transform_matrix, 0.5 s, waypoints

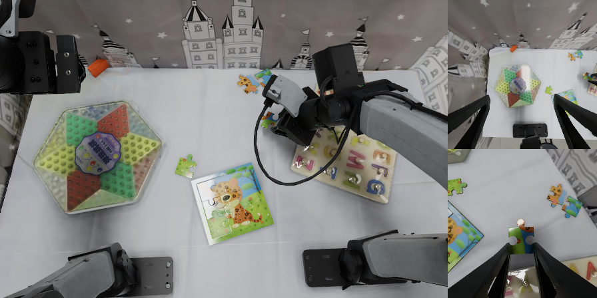R 297 -104 68, 27 43 -86, 85 -52 1, 38. L 271 271 314, 47 0 -88, 0 -100 0, 98. Camera 10 38 684, 35 -3 -94, -4 -100 1
right matrix: 0.444 0.855 0.269 0.297 0.737 -0.519 0.433 -0.104 0.510 0.006 -0.860 0.068; gripper: 0.038
left matrix: 0.882 0.002 0.471 0.271 0.003 -1.000 -0.002 0.271 0.471 0.004 -0.882 0.314; gripper: 0.098

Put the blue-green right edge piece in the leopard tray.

right matrix: -0.135 0.990 -0.045 0.182 0.842 0.139 0.522 -0.054 0.523 0.033 -0.852 0.079; gripper: 0.034
left matrix: 0.882 0.002 0.471 0.271 0.004 -1.000 -0.002 0.271 0.471 0.004 -0.882 0.314
